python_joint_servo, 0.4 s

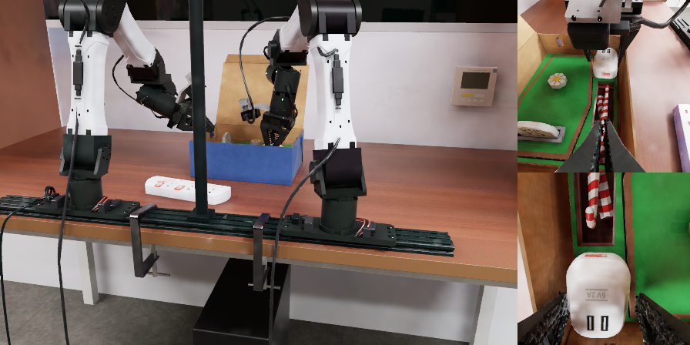R joints 25 106 79 -58 -9 -63, 314 -75 84, 0 18 -98, 100 -4 0, 54. L joints -2 102 61 -45 65 86, 309 89 127, 1 -91 -42, -100 -1 -1, 0. Camera -749 -257 367, 93 19 -31, 20 -98 1
right.servo_j([0.437, 1.858, 1.371, -1.006, -0.160, -1.093])
right.gripper.move(0.054)
left.servo_j([-0.037, 1.786, 1.072, -0.779, 1.131, 1.499])
left.gripper.move(0.000)

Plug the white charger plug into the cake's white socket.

right.servo_j([0.433, 1.855, 1.397, -1.028, -0.187, -1.091])
right.gripper.move(0.052)
left.servo_j([-0.012, 1.785, 1.097, -0.847, 1.131, 1.553])
left.gripper.move(0.040)
